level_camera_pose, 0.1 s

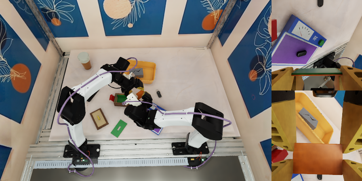R 17 809 433, -1 31 95, 70 -67 23, 59. L 0 800 461, 70 70 -14, 71 -66 22, 59. Camera 961, -2 86 51, 100 2 0
R504702358499531595570433523059 L500700365570570486571434522059

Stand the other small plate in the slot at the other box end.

R504702358499531595570433523052 L500700365570570486571434522050
